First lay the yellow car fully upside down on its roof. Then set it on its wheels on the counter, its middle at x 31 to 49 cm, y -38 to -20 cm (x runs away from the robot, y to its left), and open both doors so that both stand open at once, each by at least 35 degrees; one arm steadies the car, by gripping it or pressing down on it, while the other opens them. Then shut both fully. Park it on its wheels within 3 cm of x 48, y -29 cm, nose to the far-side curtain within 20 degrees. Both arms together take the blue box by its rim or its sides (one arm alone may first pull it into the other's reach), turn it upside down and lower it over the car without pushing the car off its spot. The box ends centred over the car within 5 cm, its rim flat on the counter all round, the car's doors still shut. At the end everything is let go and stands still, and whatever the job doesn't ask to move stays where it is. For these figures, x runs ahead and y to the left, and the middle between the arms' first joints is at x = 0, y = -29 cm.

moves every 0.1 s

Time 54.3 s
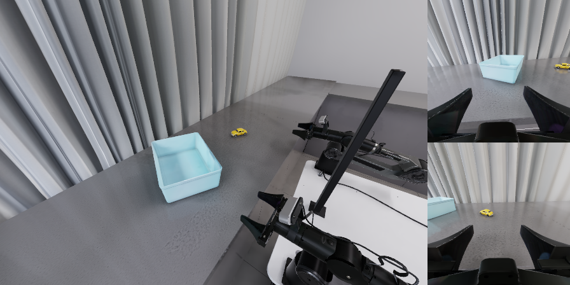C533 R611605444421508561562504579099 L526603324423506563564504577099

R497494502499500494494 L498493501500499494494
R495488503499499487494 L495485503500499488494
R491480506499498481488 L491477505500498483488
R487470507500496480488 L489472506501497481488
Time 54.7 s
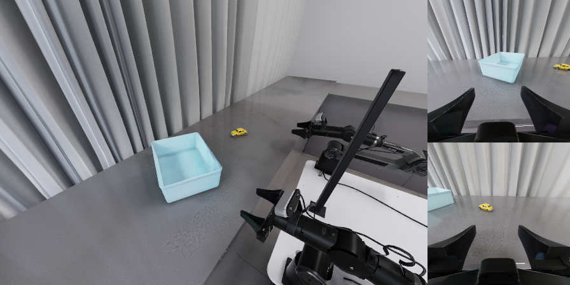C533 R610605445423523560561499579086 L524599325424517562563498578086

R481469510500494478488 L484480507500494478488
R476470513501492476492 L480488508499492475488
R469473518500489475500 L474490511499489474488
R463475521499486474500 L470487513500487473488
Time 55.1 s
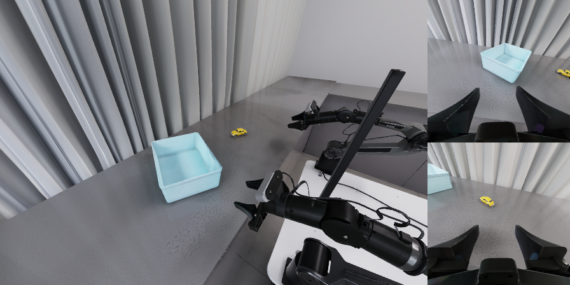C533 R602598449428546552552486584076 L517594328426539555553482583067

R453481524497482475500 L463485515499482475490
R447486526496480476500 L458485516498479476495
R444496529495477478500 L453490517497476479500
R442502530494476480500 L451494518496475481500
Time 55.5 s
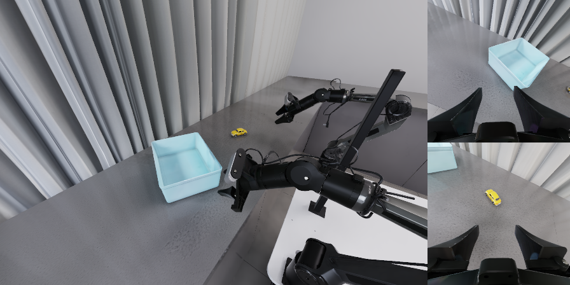C533 R585598459436570532526481595076 L503590335430561538526473593060

R443510528493474483500 L451499517495474484500
R444514525492473486500 L452502515495473487500
R450520521492473490500 L456504513495473491500
R454521517491473493500 L459505511495473494500
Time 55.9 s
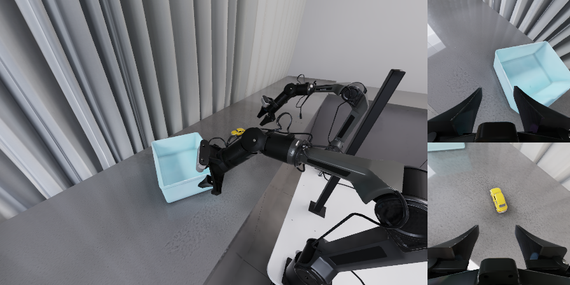C533 R569607470444582511500487599076 L488594343435573518498474597060

R461520512491475497500 L464504507494474497500
R466517508491476499500 L467502504494475499500
R472514503491477502500 L472502500494476501500
R475511500491477503500 L476502498494477503500
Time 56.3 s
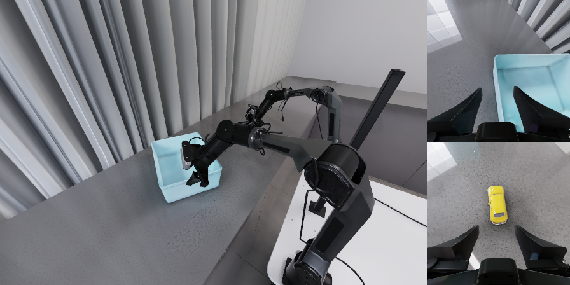C533 R556624478450586491477497597076 L475601351438578499472479594060

R485496494494483504500 L487495492494484504500
R493480489496489505500 L496486486495490504500
R499467486497493506500 L502478483496494504500
R500463486497495506500 L503475482496495505500
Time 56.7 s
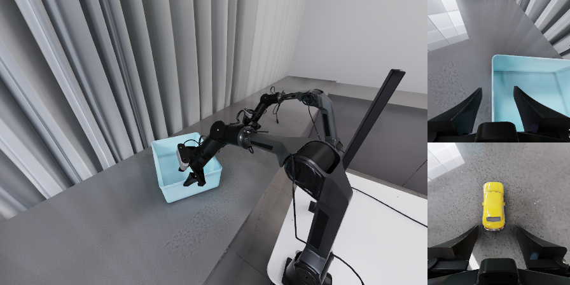C533 R552631481452586483467500595076 L471606354439579491462481591060

R501464485497495505500 L504476481496496504500
R501465485497495505500 L504477481496496504500
R501469486498496504500 L504479483496497504500
R502477489498497503500 L503484487497497503500
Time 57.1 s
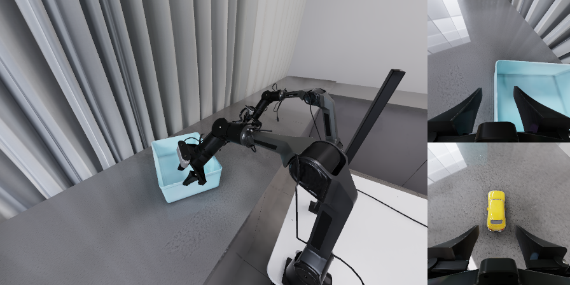C533 R552625479449584481465500594076 L471601351436576488461482590060

R502488492498498501500 L502492493
R502496495 L501498497
R501500498
hold
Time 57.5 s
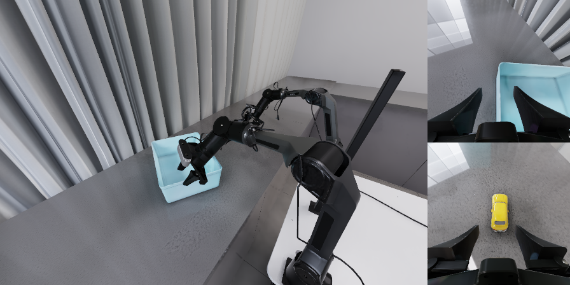C533 R552623477449583479464501593076 L472600349436576486460483590060

hold
hold
R498506502500499500495
R497512503500499500495
R494516502500499500492
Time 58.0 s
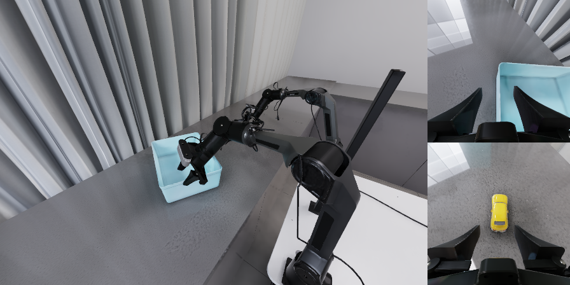C533 R552623477449583479463501593070 L472600349436576486460483590060

R493518500500500500492
R492517499500501500492
R494513499500501500493
R495514497
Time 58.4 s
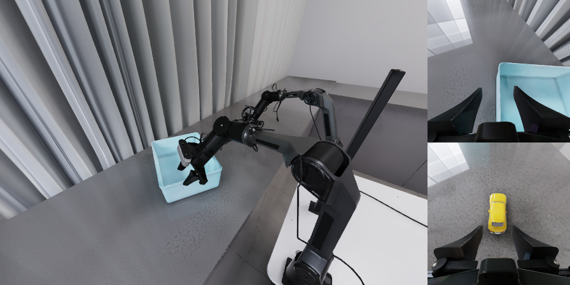C533 R550625478448583479463500593059 L472600349436576486460483590060

R494516496
R493517495
R494516495
R495515495
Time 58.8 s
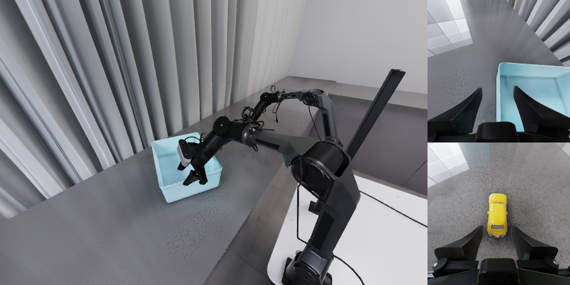C533 R549628478448583479463500593058 L472600349436576486460483590060

R496513496
R498511496
R498510496499499498495
R499509496499499498495
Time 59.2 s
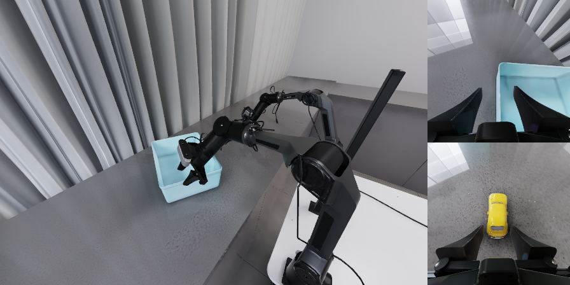C533 R549629477448583479463501593055 L472600349436576486460483590060

R498509497500500499492
R498507498500500499492
R499506498500500499492
R500505498500500499492
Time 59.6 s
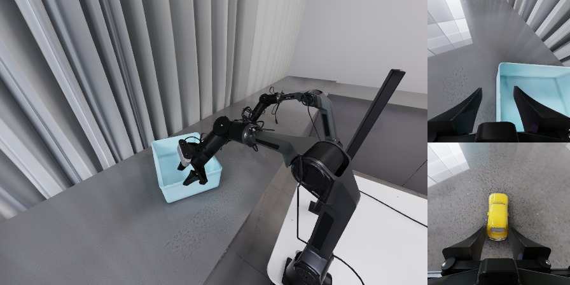C533 R548630477448583479463501593044 L472600349436576486460483590060

R501504499500500499492
R501503499500500499492
R501503498499500499495
R501503498499500499495
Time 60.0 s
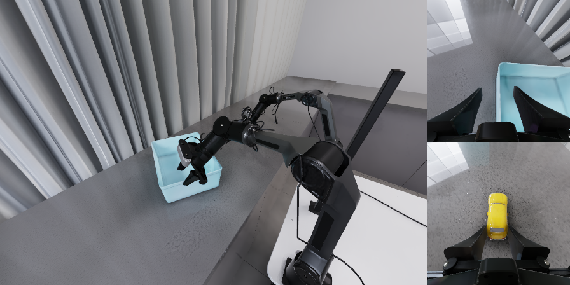C533 R548630477448583479463500593042 L472600349436576486460483590060

R501503498499500499506
R501503499
R501503499
R501503499
R501503499
R501502499
R501502499
R501502499
R501502499
R500502499
R500502499
R500502499
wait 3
R496496490500499499500 L492504503500501500500
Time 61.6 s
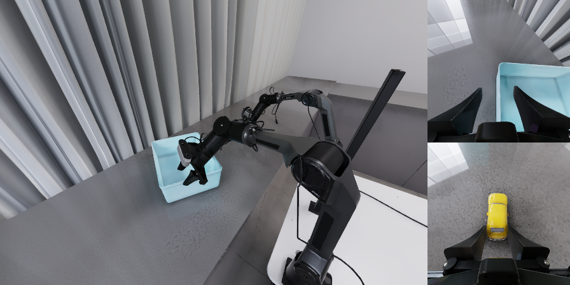C533 R548630477448583479464500593042 L472600349436576486460483590060

R492490481500499498500 L483509506
R488484471500499497500 L480518505500502500494
R484479463500497497500 L480525503501502500494
R484472459500497498500 L483525501501502501488
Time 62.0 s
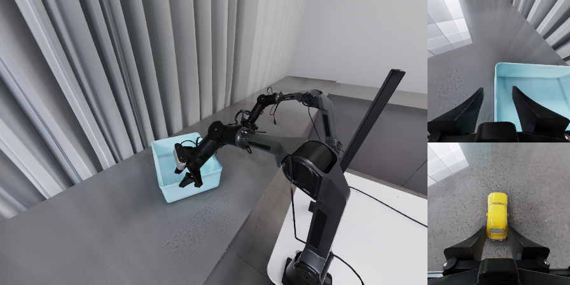C533 R544630469453586479464503593042 L467606351436576486461484591052

R485465461501497498500 L486525499501501501488
R486458465 L490517499501500500488
R486453469504500502500 L494509499502500500488
R488456481505501504500 L496503499502500500488
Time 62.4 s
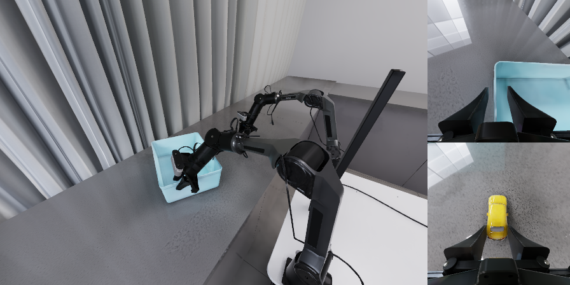C533 R541625455459588476462508592042 L465611351436576486462484591033

R488456481505501504500 L497501499501500500488
R487455477505501504500 L497500499501500500488
R488456480505501504500 L498500499501500500488
R488455476505501505500 L493500494501502500488
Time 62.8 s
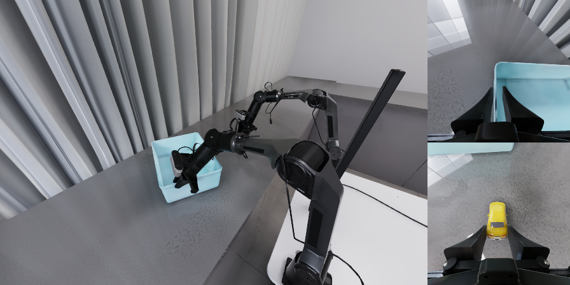C533 R538619446461590478463507593042 L464611350436576487461483591014

R488453474506502506500 L490500488500504500492
R489454477506503506500 L490500486499505500500
R491460474505504505500 L488498483499507500500
R495468471504505504500 L486497480499508499500
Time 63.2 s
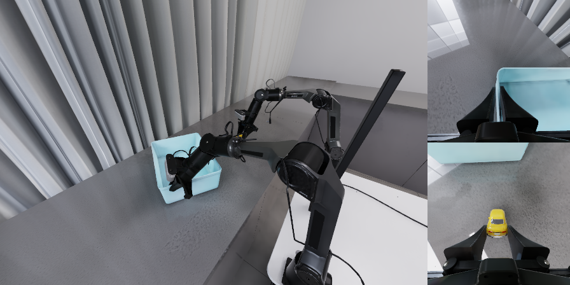C533 R536614434464591480465507593042 L460612346435576490467485593008

R496473479504505504500 L488497481499507499500
R498477477504506504500 L485497477499508499500
R499480472505506503500 L482497474499510500500
R498481482505505504500 L485497480500509500500
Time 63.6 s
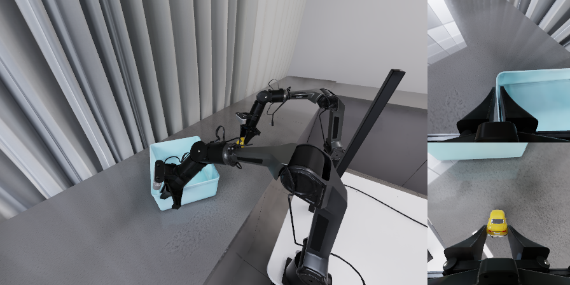C533 R538613423468593483470507595042 L454612338436576493475488596008

R497480482505505505500 L482497477499510500500
R498480481504505506500 L479496476499512500500
R497480486504505507500 L481496479500512500500
R496479485504505508500 L478495477500512501500
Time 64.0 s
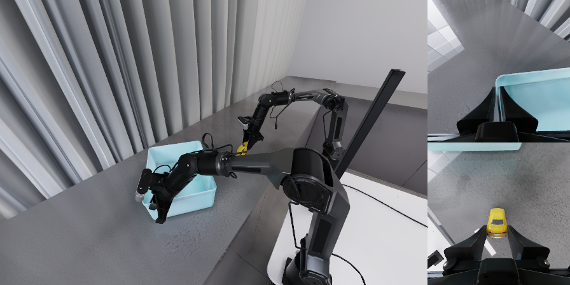C533 R541614413471595485474507596042 L449613328437578498486492599008

R496479485505505508500 L474494476500514501500
R495480488505505508500 L474493479501513502500
R496480489505504508500 L471494479501514503495
R496480488504504508500 L469493478501515504495
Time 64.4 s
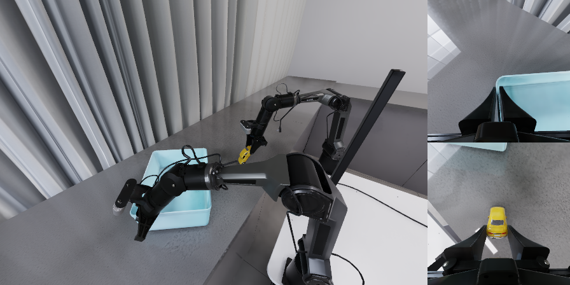C533 R543614405473595488478506597042 L442613319439579504500494600005

R495480491504504509500 L471493483501514504495
R495480491504504509500 L470493481501514504495
R495480490504504510500 L469493478501515504495
R493479495504503510500 L475493484501512504504
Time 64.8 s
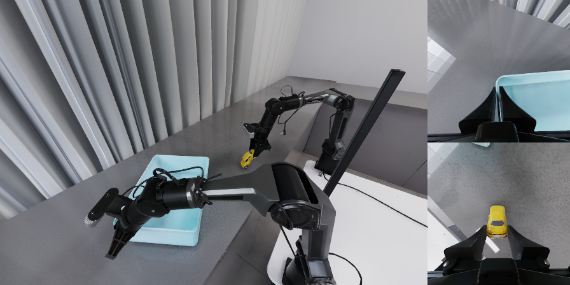C533 R546615399473596491482505598042 L433613311440579513516496599005

R493479495504502510500 L478494485501511504500
R493479494503502510500 L479494486501510504500
R492480496503502510500 L481494490501509503500
R489480502503502510500 L483494490501508503500
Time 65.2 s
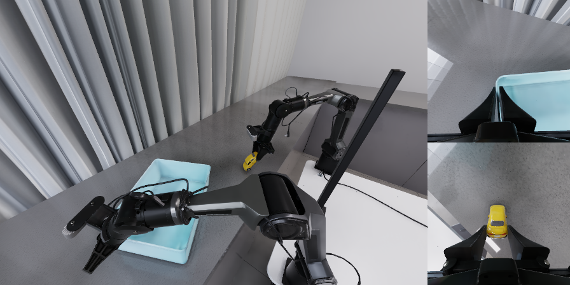C533 R548615395474596492484504599042 L427613306441579518526497597005

R487479506503501510500 L484493491502508504500
R486479508503500510500 L486494492502507504500
R486479509503500511500 L488494494502506504500
R486478509503500511500 L489494496501505504500
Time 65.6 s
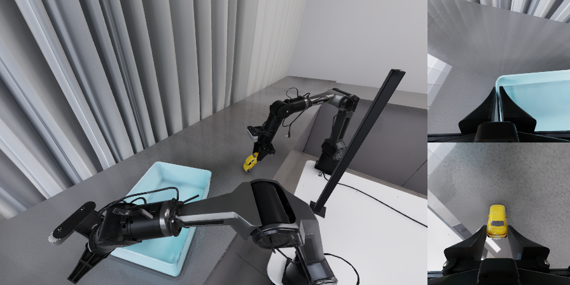C533 R549615394473596492484504599042 L425613303442579521532498595005

R485478509503500510500 L489494496501505504500
R487482508502500508500 L489494496502505504500
R490487505501500506500 L489494496502505504500
R493491504501500504500 L490494496502505504500
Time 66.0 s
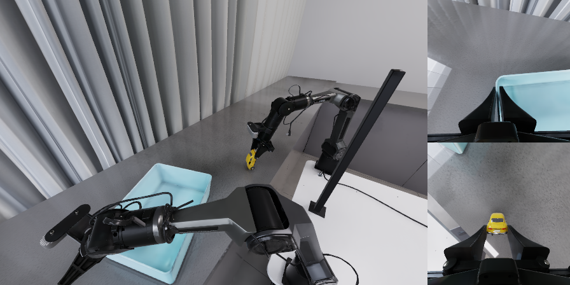C533 R546611395467594494484500599042 L422613301443579523535499594005

R496494503 L492494498502503503500
R498497502 L494494500502502503500
R499498501 L495494502502502503500
L496494502503501503500
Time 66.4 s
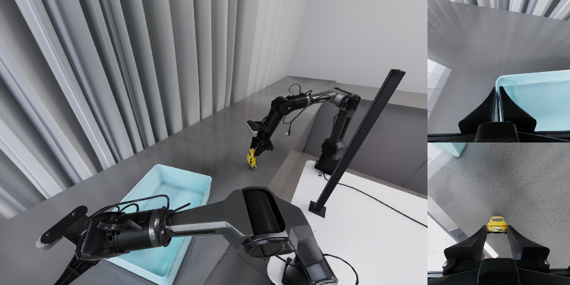C533 R545610396465594495484500599042 L421613300443579523537499593005

L496494502503501503500
L496494502503501503500
L497494502502501503500
L497494502502501503500
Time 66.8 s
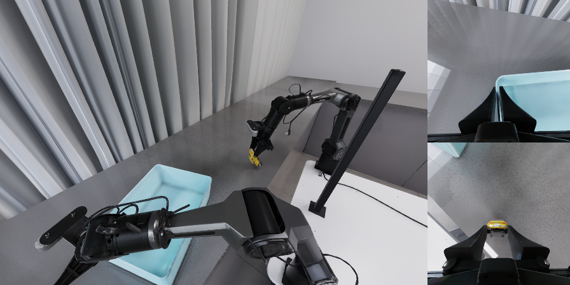C533 R545610396465594495484499599042 L421613300443578525538498592005

L497495502501500503500
L498495502
L498495502
L498495502
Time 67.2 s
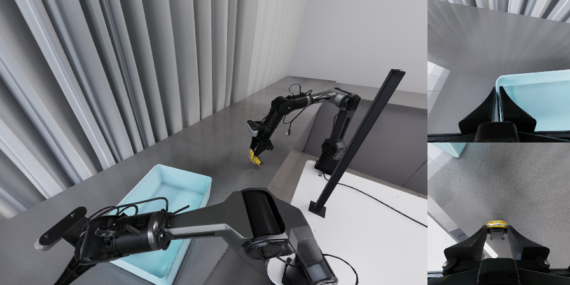C533 R545610396465594495484499599042 L421613300443578526538498592005

L498496501
L498496500
L499496500
L499496499
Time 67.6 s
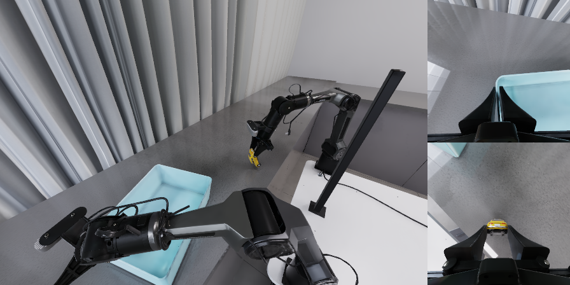C533 R545610396465594495484499599042 L421613300442578525538498592005

L499497500
L499497500
L499497500
L499497500
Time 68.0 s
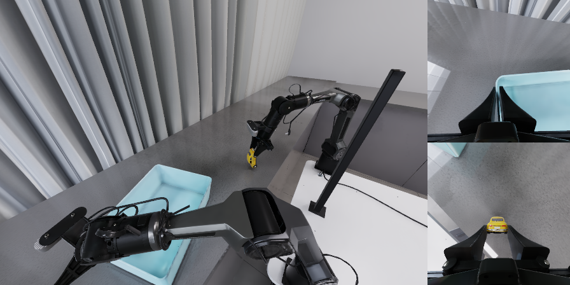C533 R545610396465594495484499599042 L421613300442577525538498592005

L499497500
L499497500
L499497500
L500498500
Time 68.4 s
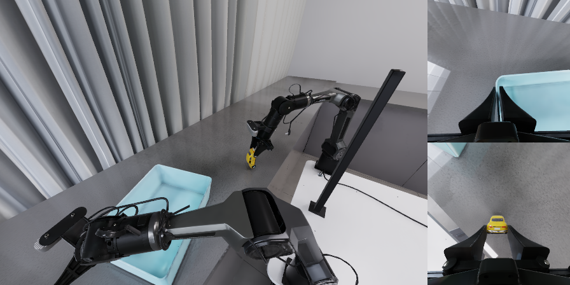C533 R545610396465594495484499599042 L421613300442577525538498592005

L500498500
L499498500
L499498500
L500498500
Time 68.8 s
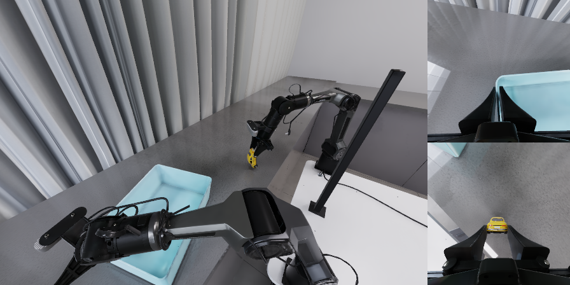C533 R545610396465594495484499599042 L421613300442577525538498592005

L500498500
hold
hold
hold
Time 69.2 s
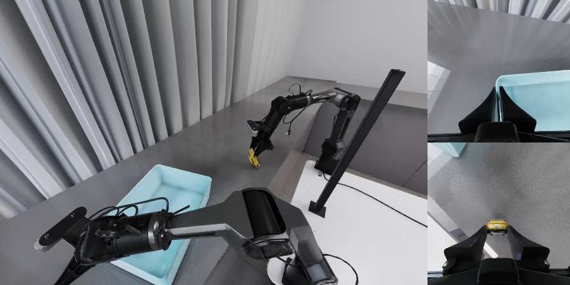C533 R545610396465594495484499599042 L421613300442577525538498592005

hold
hold
hold
hold
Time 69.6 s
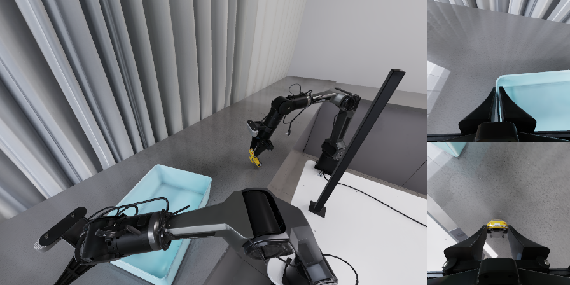C533 R545610396465594495484499599042 L421613300442577525538498593005

hold
hold
hold
hold
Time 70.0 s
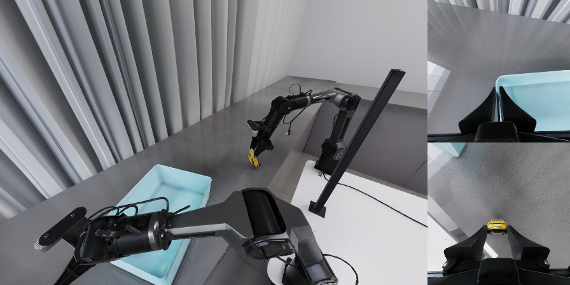C533 R545610396465594495484499599042 L421613300442577525538499593005

hold
hold
hold
hold
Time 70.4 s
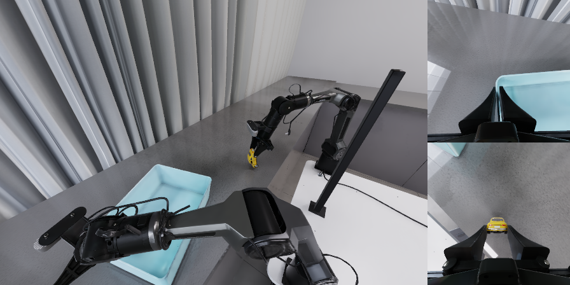C533 R545610396465594495484499599042 L421613300442577525538499593005

hold
hold
hold
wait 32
R494502499 L497500496
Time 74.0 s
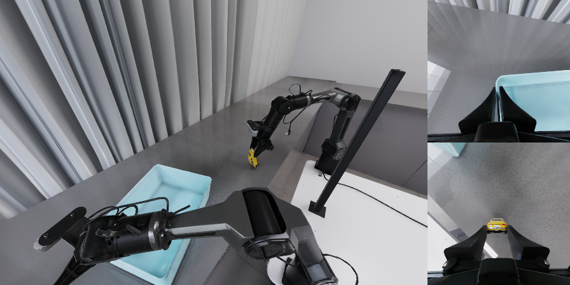C533 R545610396465594495484499599042 L421613300442577525538499593005

R488504498 L494500492
R483509497 L492500488
R482514497 L491502487
R479516496 L492504486
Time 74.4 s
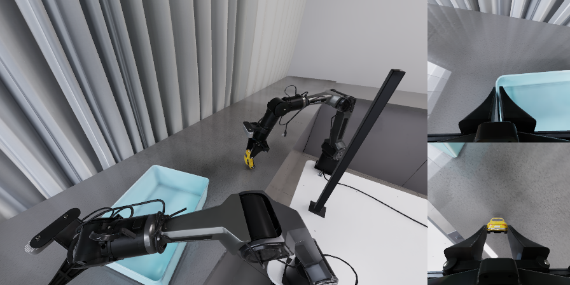C533 R540611396465593495484499599042 L418611298441577525537499593005

R475514495 L494504488
R473517495 L496504493
R473519495 L498503496
R476521496 L499503497500502499535
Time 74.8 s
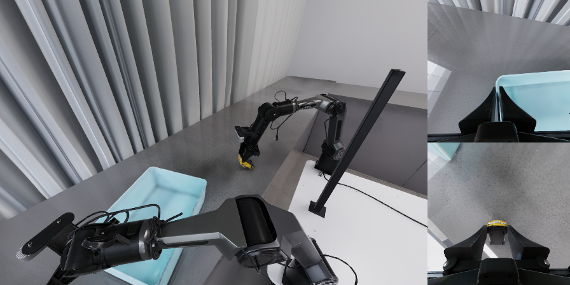C533 R531617394465594495484499599042 L417612296441577525537499593011

R478521496 L500503497500502499535
R482518496 L503497497500501499523
R484515496 L506494498
R489511497 L509488498501501497500
